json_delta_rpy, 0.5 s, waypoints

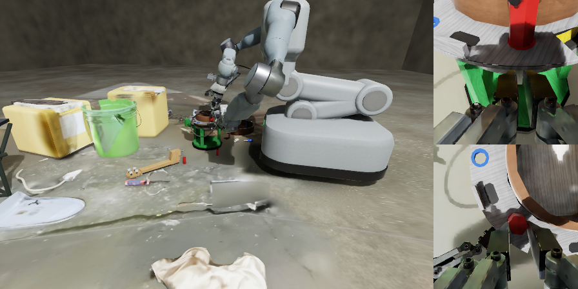R 350 14 222, 28 -4 -96, -19 -98 -2, 18. L 350 21 153, 51 -74 -44, -83 -56 -3, 7. Camera 43 1275 603, 20 -89 -40, -98 -22 0

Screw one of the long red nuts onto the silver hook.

{"right": {"position": {"x": 2.9, "y": 2.4, "z": 0.3}, "rotation": {"roll": 0.1, "pitch": 0.7, "yaw": -26.0}, "grip": 0.13}, "left": {"position": {"x": 0.0, "y": 0.1, "z": -0.1}, "rotation": {"roll": -0.1, "pitch": -0.1, "yaw": 0.0}, "grip": 0.00}}
